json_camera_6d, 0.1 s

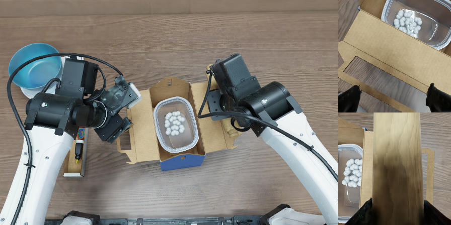R 132 -33 719, -9 -11 99, 97 -21 7, 36. L -119 11 706, 37 6 93, 62 73 -30, 58. Camera 900, -1 -36 -93
{"right": {"position": [0.132, -0.033, 0.719], "rotation": [-0.203, -0.971, -0.126, 0.975, -0.212, 0.069], "gripper": 0.036}, "left": {"position": [-0.119, 0.011, 0.706], "rotation": [0.696, -0.680, -0.232, 0.616, 0.731, -0.295], "gripper": 0.058}}

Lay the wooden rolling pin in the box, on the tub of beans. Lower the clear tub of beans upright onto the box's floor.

{"right": {"position": [0.105, -0.034, 0.713], "rotation": [-0.151, -0.980, -0.129, 0.986, -0.159, 0.051], "gripper": 0.025}, "left": {"position": [-0.146, 0.017, 0.710], "rotation": [0.617, -0.759, -0.208, 0.710, 0.651, -0.271], "gripper": 0.059}}
